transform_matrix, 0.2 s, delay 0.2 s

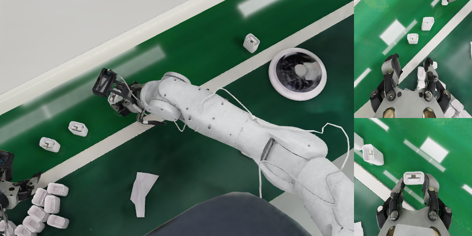R 600 -73 39, 56 43 -71, 61 -79 0, 47. L 515 224 110, 50 -50 -71, -71 -71 0, 61. Camera 176 -19 1035, 27 -16 -95, -51 -86 0
right matrix: 0.561 0.612 0.557 0.600 0.438 -0.791 0.428 -0.073 0.702 0.004 -0.712 0.039; gripper: 0.047
left matrix: 0.503 -0.708 0.495 0.515 -0.504 -0.706 -0.498 0.224 0.702 0.001 -0.712 0.110; gripper: 0.061

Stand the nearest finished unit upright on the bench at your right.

right matrix: 0.563 0.610 0.558 0.598 0.434 -0.793 0.428 -0.076 0.703 0.001 -0.711 0.053; gripper: 0.030
left matrix: 0.504 -0.707 0.496 0.515 -0.503 -0.707 -0.497 0.224 0.702 0.001 -0.712 0.111; gripper: 0.062
